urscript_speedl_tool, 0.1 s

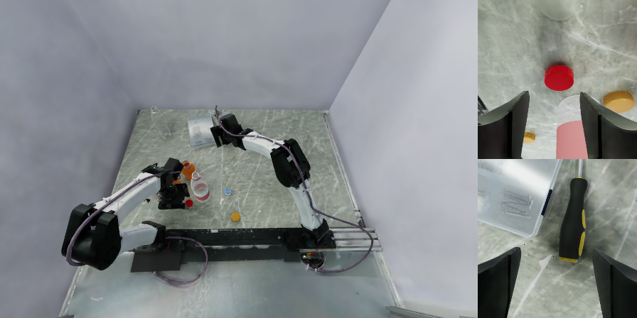R -63 795 614, -42 62 66, 85 0 53, 72. L -215 815 278, 0 100 -2, -6 2 100, 51. Camera 855, 2 85 52, 100 -2 0

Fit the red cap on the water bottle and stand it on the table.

speedl(in_tool([-0.003, 0.000, 0.001, 0.00, -0.03, -0.01]), a=5) # right
rq_move(51) # right
speedl(in_tool([0.000, 0.000, 0.000, 0.00, 0.00, 0.00]), a=5) # left
rq_move(109) # left
